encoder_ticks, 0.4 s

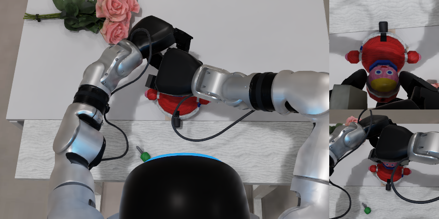R joints -107 -33 117 -1 -6 12 -18, 315 15 132, 23 -1 -97, 12 99 1, 48, tips -12 48 129, -16 104 126, -48 36 55. L joints -66 22 -34 56 26 -31 -5, 379 8 132, -21 -52 -83, 63 -72 30, 0, tips 14 82 119, 14 86 124, 51 47 52. Camera -1 2 845, 35 5 -93, -1 -100 -6
828,1668,3384,2037,1977,2185,1847,48,-12,48,129,-16,104,126,-48,36,55,1302,2296,1656,2683,2348,1692,1986,0,14,82,119,14,86,124,51,47,52

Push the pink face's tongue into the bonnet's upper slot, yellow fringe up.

792,1643,3373,1994,1990,2179,1866,54,-12,48,129,-16,104,126,-48,36,55,1274,2306,1665,2715,2341,1672,1976,0,14,82,120,15,87,124,51,47,52
